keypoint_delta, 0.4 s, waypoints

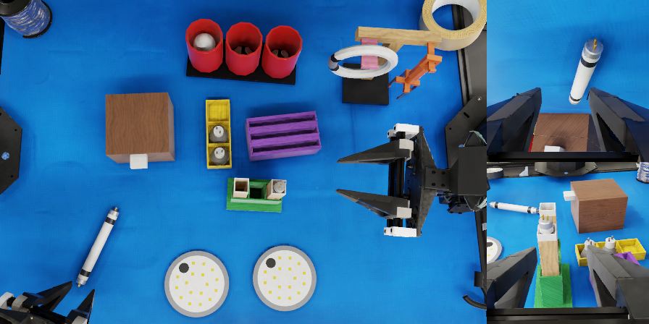R 166 591 86, -99 8 9, 9 0 100, 37. L -226 697 -84, 26 83 49, -94 12 31, 34. Camera 757, 4 98 17, 100 -4 0

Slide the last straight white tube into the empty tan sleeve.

R500500500500500495500500504 L483507497489492515495505502
